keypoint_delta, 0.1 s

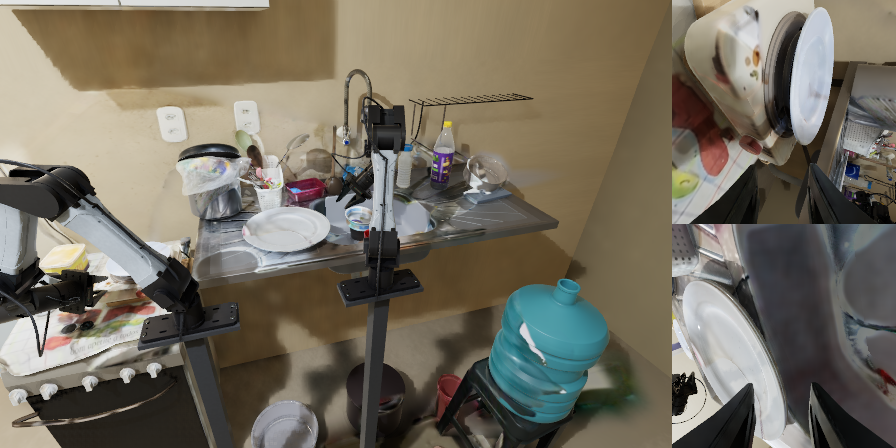R 25 536 1073, -67 74 -2, 74 67 -4, 36. L -619 600 712, 15 48 87, 10 -88 47, 33. Camera 608, 0 50 86, 100 0 0

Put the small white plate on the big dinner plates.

R525481524544544541541518504 L498519515482474507488471522
